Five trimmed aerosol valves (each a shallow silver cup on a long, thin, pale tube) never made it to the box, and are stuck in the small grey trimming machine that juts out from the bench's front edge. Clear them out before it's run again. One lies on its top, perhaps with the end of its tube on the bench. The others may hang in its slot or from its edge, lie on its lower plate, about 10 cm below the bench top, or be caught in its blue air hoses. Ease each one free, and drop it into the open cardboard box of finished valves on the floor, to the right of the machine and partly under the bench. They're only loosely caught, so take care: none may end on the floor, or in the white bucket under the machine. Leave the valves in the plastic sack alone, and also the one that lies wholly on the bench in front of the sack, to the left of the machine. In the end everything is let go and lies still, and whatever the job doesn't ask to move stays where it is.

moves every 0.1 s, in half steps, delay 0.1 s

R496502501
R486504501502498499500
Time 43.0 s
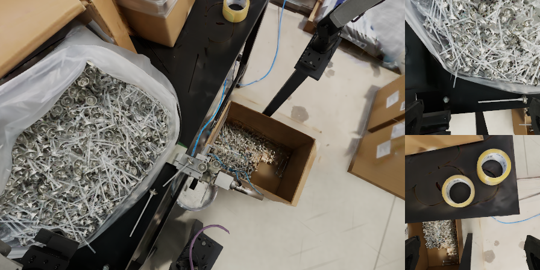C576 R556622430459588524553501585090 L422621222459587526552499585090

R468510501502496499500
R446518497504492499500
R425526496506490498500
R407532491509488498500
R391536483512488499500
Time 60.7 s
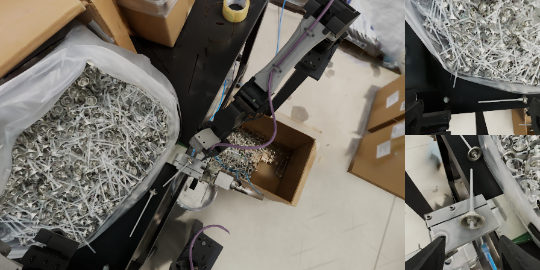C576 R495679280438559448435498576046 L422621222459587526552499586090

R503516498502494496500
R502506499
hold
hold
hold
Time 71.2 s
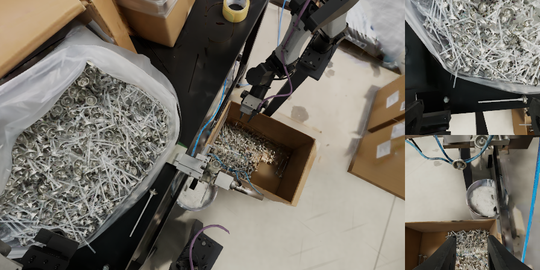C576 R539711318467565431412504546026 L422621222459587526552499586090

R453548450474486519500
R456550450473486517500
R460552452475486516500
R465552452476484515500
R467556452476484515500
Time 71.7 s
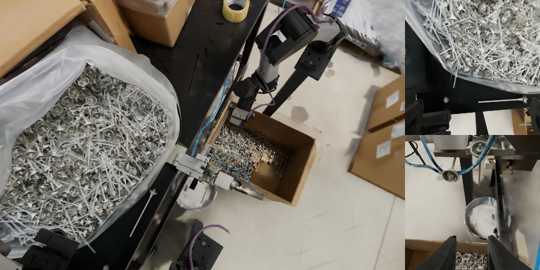C576 R530723309467552421408502539026 L422621222459587526552499586090

R471556454477484512500
R475560452477484512500
R478558449475486511500
R477558448474486509500
R484548445475490506500
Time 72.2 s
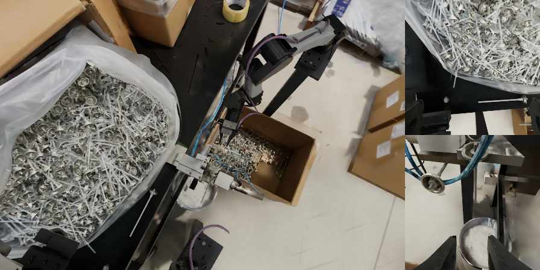C576 R520734298470537412405497531026 L422621222459587526552499586090

R492538449475492503500
R502530452477494502500
R508526457480496500500
R513524471486496498500
R513522478488498497500
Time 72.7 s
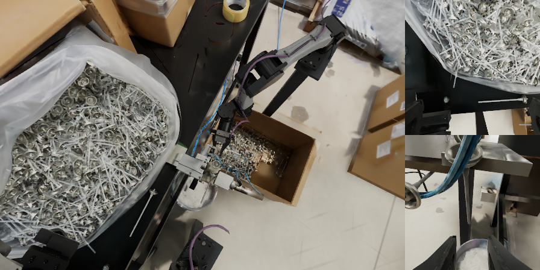C576 R514739288471522407404495528026 L422621222459587526552499586090

R513522481489498495500
R513522481489500495500
R517526483492500496500
R517526485492500496500
R515526487492500496500
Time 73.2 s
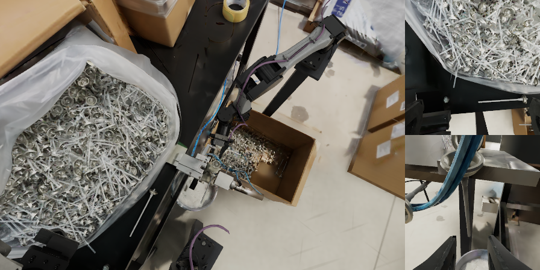C576 R513739284472516405404496528026 L422621222459587526552499586090

R512524489492500496500
R515524494495502496500
R518524497
R520524500
R520524503
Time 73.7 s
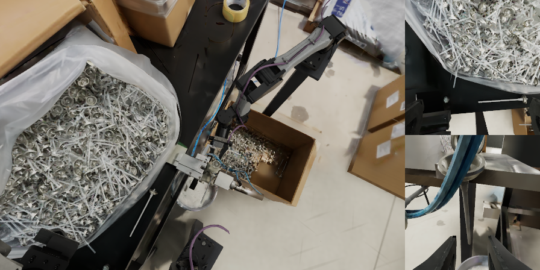C576 R512739282473513405404496527026 L422621222459587526552499586090

R518524504
R518526504
R515524504
R508514501
hold
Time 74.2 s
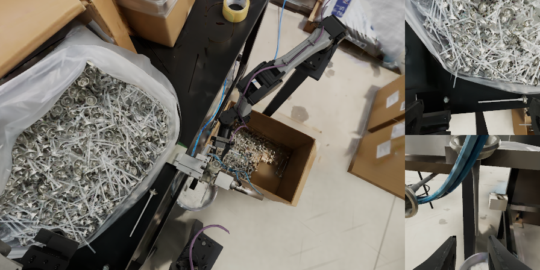C576 R515743282473513405404498527026 L422621222459587526552499586090

R493490498
R494492499
R497496500
hold
hold
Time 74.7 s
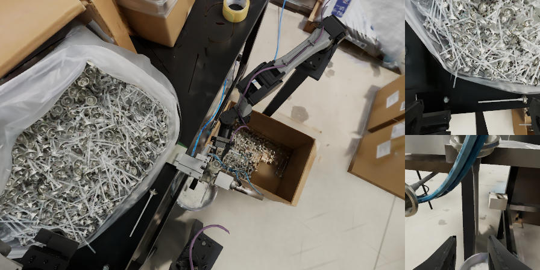C576 R515743282472513405404498528026 L422621222459587526552499586090

R494496485496500501500
R490496473491502502500
R491500474491502502500
R501512477494502499500
R504520485496502495500
R502518486
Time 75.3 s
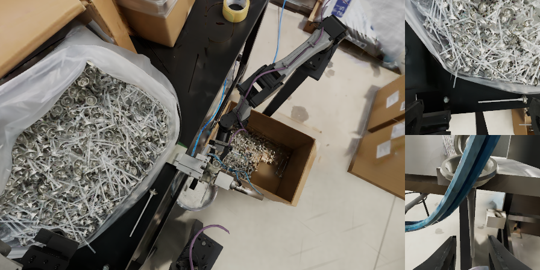C576 R512740277471506404404496529026 L422621222459587526552499586090

R499516486
R499514486499502496500
R499518488
R501524492502502493500
R504528492504500492500
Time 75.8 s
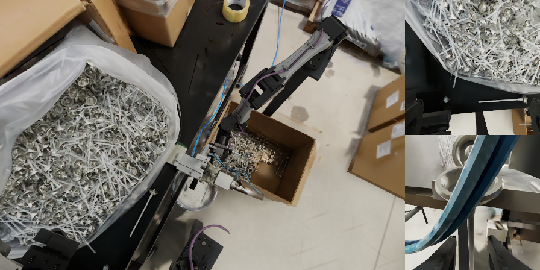C576 R511739273470501404405496529026 L422621222459587526552499586090

R504528495504500492500
R503526498504500492500
R506526501504500492500
R505524504505500494500
R507524502505500494500
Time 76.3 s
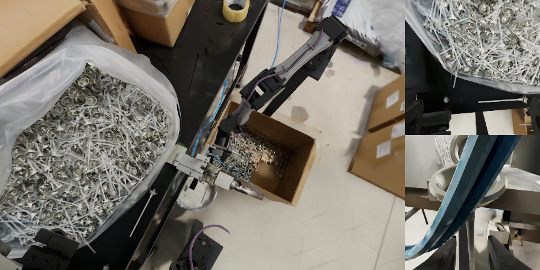C576 R511739272471501404404496529026 L422621222459587526552499586090

R507524502505500494500
R505522504504500495500
R505518504
R503508500
hold
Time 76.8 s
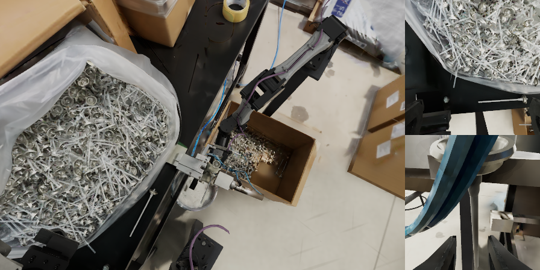C576 R512743273471504404404498529026 L422621222459587526552499586090

R498492497
R498492497
R496492498
R497492500
R497494500
R499494498
R499494498
R497496500
R499496498
R499496498
R497496500
R499496498
R499496498
R499496498
R499496498
R496496501500500500490
R494496502500500500490
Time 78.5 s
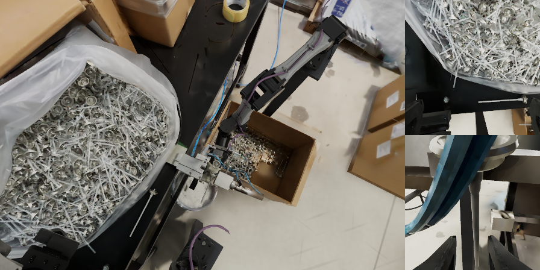C576 R512743273471504404404499529024 L422621222459587526552499586090

R496496501500500500479
R496496501500500500483
R496496501
R496496501
R496496501
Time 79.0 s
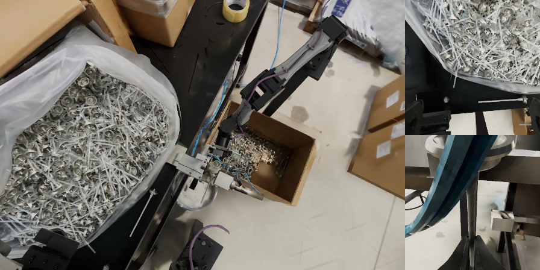C576 R512743273471504404404499529004 L422621222459587526552499586090

R496496501
R489496505
R483494510
R476492518
R467490526
R469490542503498498497
R475490551506498498497
R497488560517496493497
R513484562524496492497
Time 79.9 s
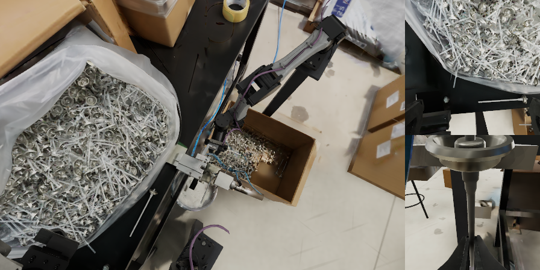C576 R507744280469508405405501531004 L422621222459587526552499586090

R532476564530494493497
R539468563531492495497
R530476545524492499497
R536480546523492498497
R547484550525494497497
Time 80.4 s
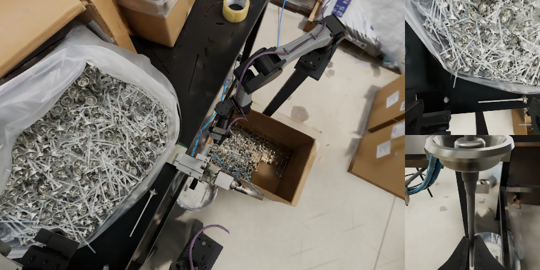C576 R513740293471527408405504532004 L422621222459587526552499586090

R556488553527494493497
R553478553526494495497
R551472552528492497497
R554472557529494496497
R559474556529494496497
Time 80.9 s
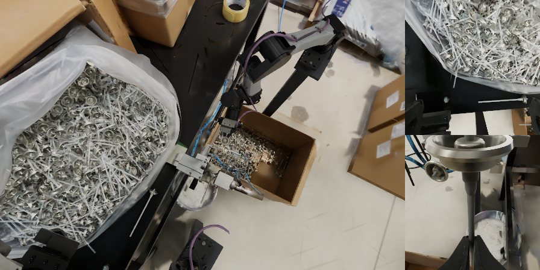C576 R524735303476543413405505530004 L422621222459587526552499586090

R563476555529492496497
R563482553528492497497
R548488542522494496497
R540492535519494499497
R537494530516494498497
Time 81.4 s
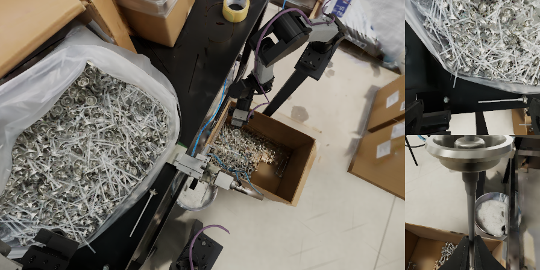C576 R534728311479556420404503527004 L422621222459587526552499586090

R538492529515494497497
R535492524513494498497
R530492520510494497497
R527496517509494498497
R529498516509496498497
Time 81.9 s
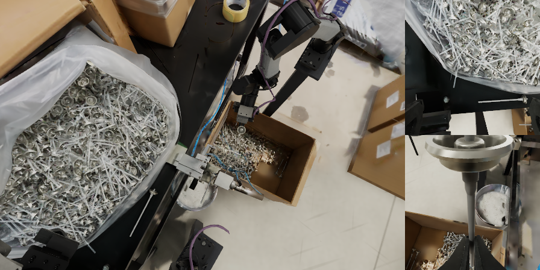C576 R539726315481562424403502526004 L422621222459587526552499586090

R528496514509496498497
R526494515508496497497
R521494512506496498497
R519498509504494499497
R518502507503496498497
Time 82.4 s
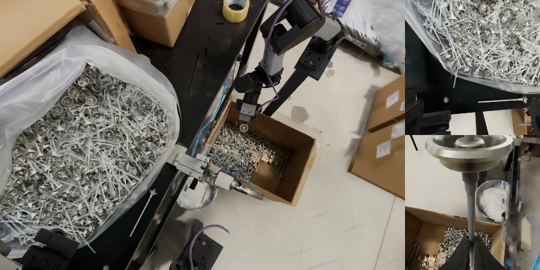C576 R541724317481564426403501526004 L422621222459587526552499586090

R516504505503496498497
R516504505503496498497
R516504505503496498497
R514502505
R508500501
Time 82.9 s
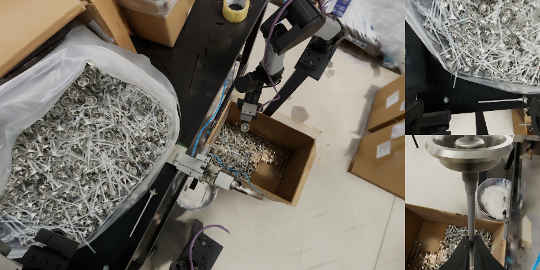C576 R543725318482565426403502525004 L422621222459587526552499586090

R504498499
hold
hold
hold
R502498499499498498540
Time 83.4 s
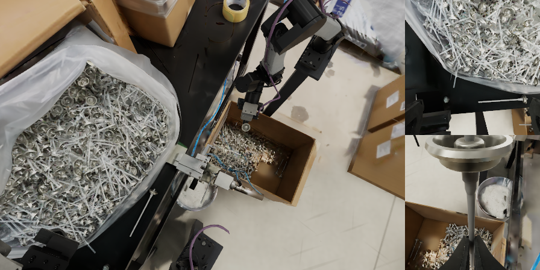C576 R543725318482566427403502525004 L422621222459587526552499586090

R500498497499498498540
R500498497499500498531
R500498497499500498506
hold
hold
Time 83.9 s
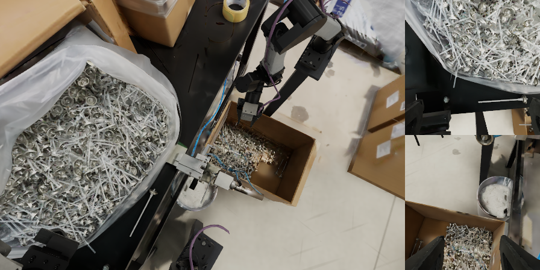C576 R543725318483566427403502524047 L422621222459587526552499586090

hold
hold
R491502484491504487500
R483506473483510473500
R476512463479514461500
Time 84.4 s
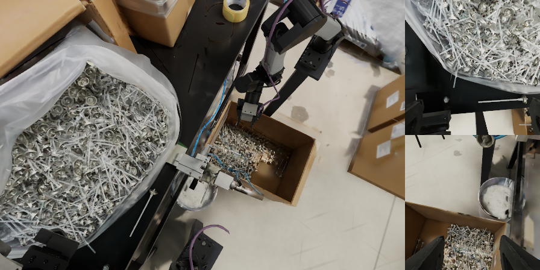C576 R542724317484564425403504525047 L422621222459587526552499586090

R485524466478514449500
R498538474479516441500
R502542476478516437500
R499540476478516437500
R495534474477516438500
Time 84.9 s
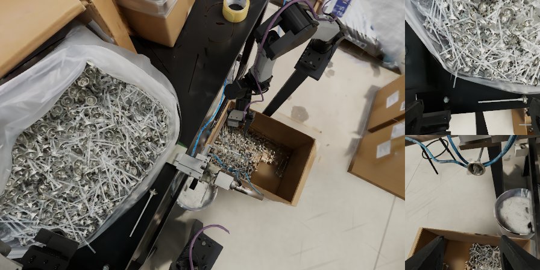C576 R536724307492554416409531528047 L422621222459587526552499586090

R494532472475516439500
R493532470475516439500
R490530470473516440500
R488526469473516443500
R486522468474518445500
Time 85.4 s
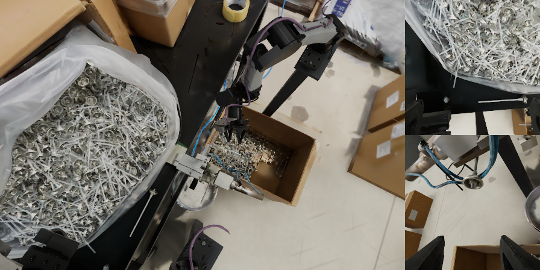C576 R532727299500541409428563528047 L422621222459587526552499586090

R488520464473516446500
R493520463474514447500
R496518468476514453500
R499516476480512460500
R502512489487510472500
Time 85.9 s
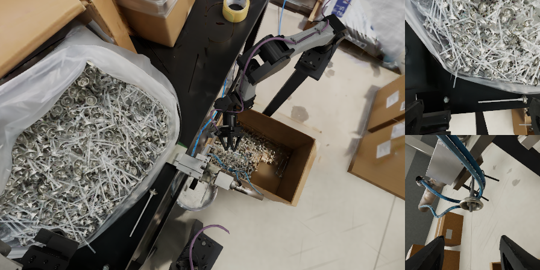C576 R528729291502526403453586522047 L422621222459587526552499586090

R501512492490508480500
R501514492491508484500
R502520489492508486500
R507526490494508485500
R506528491494508485500
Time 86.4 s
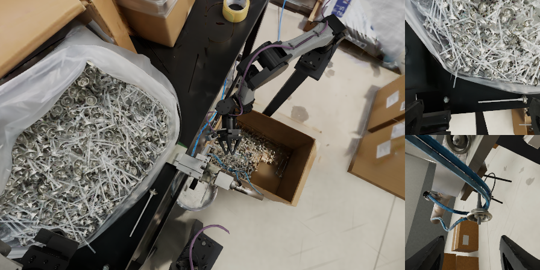C576 R527728288502519402464592517047 L422621222459587526552499586090

R502526493493508488500
R500524500497508492500
R500522507499508496500
R500522510502508499500
R500524510500508500500
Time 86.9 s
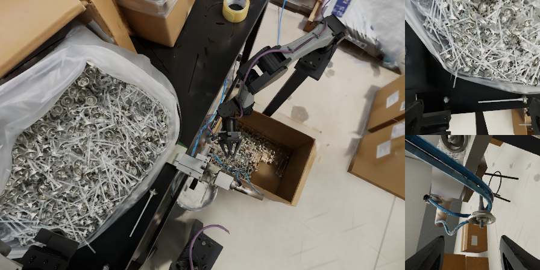C576 R528729285503516401471595514047 L422621222459587526552499586090

R500524510500508500500
R502522509500506500500
R499516506
R494504502
R493496500
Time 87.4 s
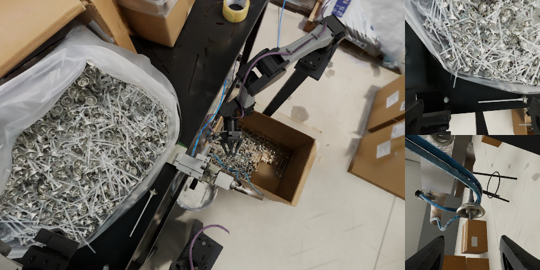C576 R529732286501516401472595515047 L422621222459587526552499586090

R494496499
hold
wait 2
R501500484
R502500472
R503502470
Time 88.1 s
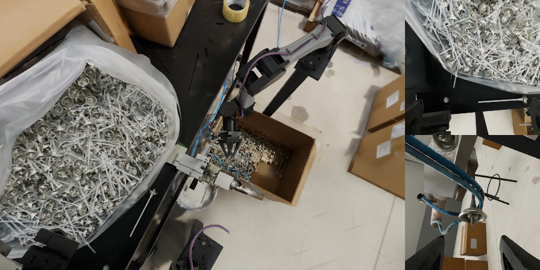C576 R528731285500515401470594514047 L422621222459587526552499586090

R509508471
R511514475505500494500
R509518478505502494500
R507516480505502494500
R507516480505500494500
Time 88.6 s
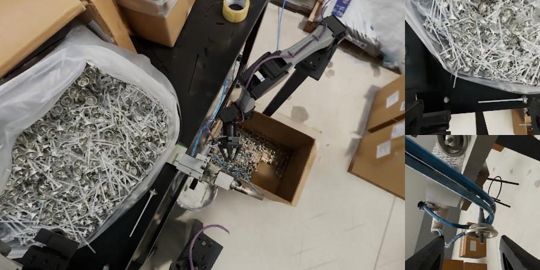C576 R527730280500514401469594513047 L422621222459587526552499586090

R507516482505500494500
R505516484504500495500
R508518484504500495500
R509518488504500495500
R511516492505498494500
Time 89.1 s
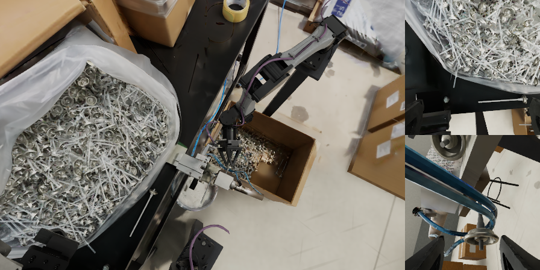C576 R527730277499514401469594514047 L422621222459587526552499586090

R509512496504498495500
R508510497504500495500
R508510497
R508510497
R506508498
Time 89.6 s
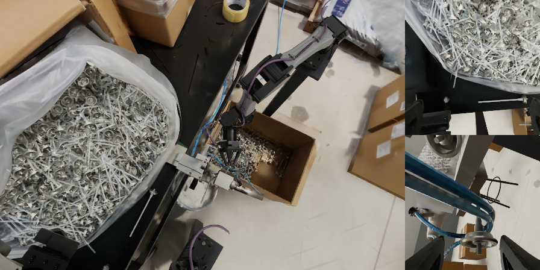C576 R527731276499515401470594515047 L422621222459587526552499586090

R504508499
R503506500
R503504500
hold
hold
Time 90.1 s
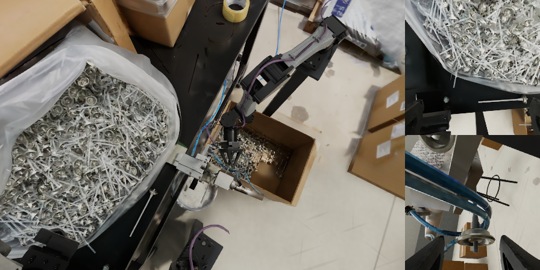C576 R528732276500516401471594516047 L422621222459587526552499586090

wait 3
R497500500500500500495
R495502496500500500495
R495502496500500500475
R495502496500500500477
R498500497500500500488
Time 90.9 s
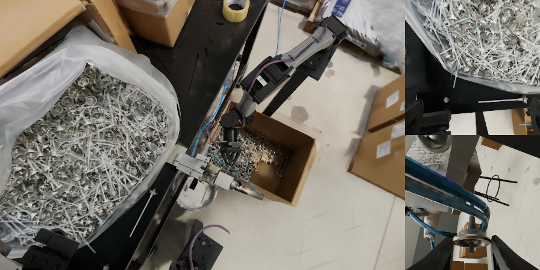C576 R528732276500516401471594516031 L422621222459587526552499586090

R498498497500500500491
R499498498500500500491
R499498498500500500491
R502496506502500499490
R505496514506500498490
R513494525511500495490
R515486534517500493490
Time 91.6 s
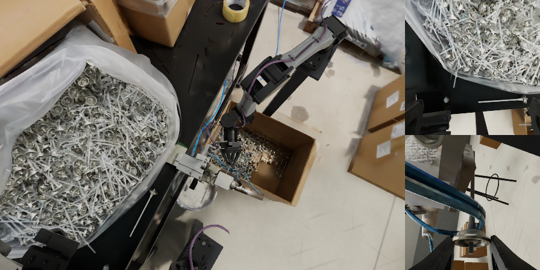C576 R529734277500518402473595517030 L422621222459587526552499586090

R514474542523500491490
R517470547528498487490
R521464556534498485490
R523458562535498484490
R526446565537498483490
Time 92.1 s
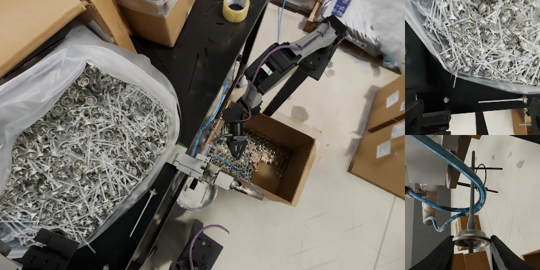C576 R535730285502534406482593533030 L422621222459587526552499586090

R526438570537496483490
R530426575537496483490
R532416578537498483490
R540410585537498483490
R545406591537498483490
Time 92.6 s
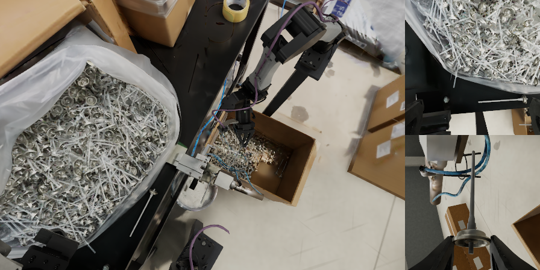C576 R540716297508553416492585553030 L422621222459587526552499586090

R552412598533498484490
R557418602530498483490
R550450578521496485490
R537478550513496488490
R527498527508496491490
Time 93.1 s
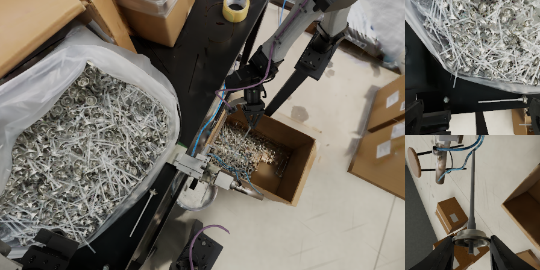C576 R546700310511565425497576565030 L422621222459587526552499586090

R519498519505498494490
R511494515
R509492513
R506490508
R501488504
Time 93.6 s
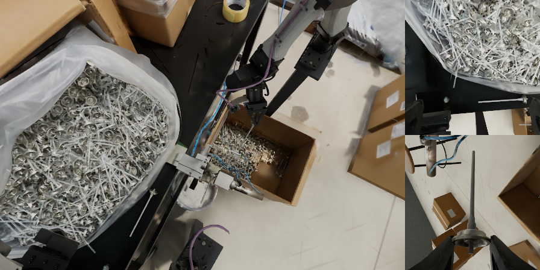C576 R549701313515568428500573569030 L422621222459587526552499586090

R496488501
R496492498
hold
hold
hold
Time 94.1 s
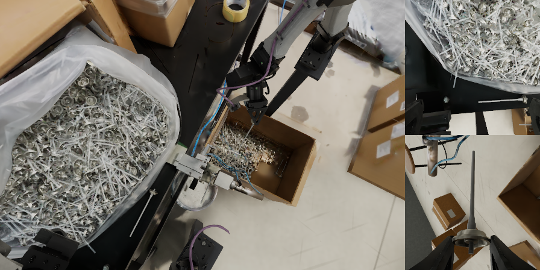C576 R548700313514568428499573568030 L422621222459587526552499586090

R502498499498500501527 L522520506498508504460
R500498497498500501527 L543540511495514506460
R499498498498500501517 L555550511494518509460
R496496495 L558544515493520515478
R498496497 L551542515494522519488
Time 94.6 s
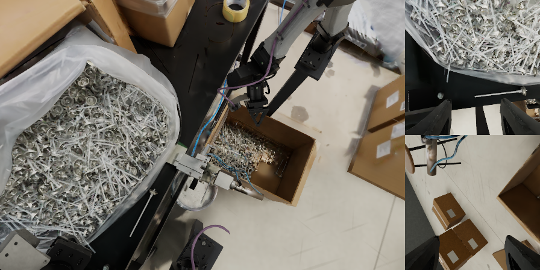C576 R549700313514568428499573568056 L430628224461588527557500582036

R498498497 L552548517491522519500
L533534511493516515500
L533532511493514515500
L538538512493514518500
L554550513492518516500
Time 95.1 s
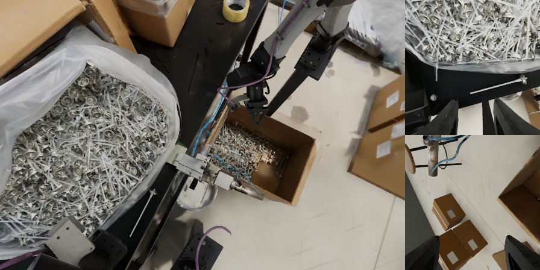C576 R548700313514567427498573568056 L441637227459586530569508572030

L539536506495510514500
R499486518504500499500 L534532505495506514500
R498474538513500501500 L539536509496508515500
R500464557518500501500 L553552511493512515500
R498474551517500503500 L534538502494504512500
